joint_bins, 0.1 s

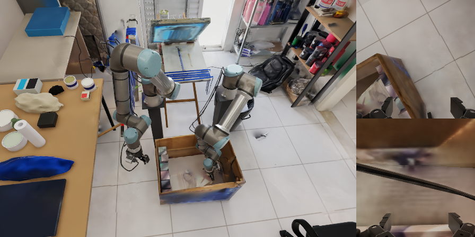R joints -136 36 68 -181 -83 39, -326 -181 -733, 5 -24 -97, -100 -7 -4, 88. L joints 236 -59 135 -166 -90 175, -421 398 -106, -1 0 -100, 48 88 0, 87. Camera -1037 220 1119, 60 -7 -79, -12 -99 0

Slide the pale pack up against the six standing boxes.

127 127 129 128 128 127 255 128 128 128 128 128 128 255
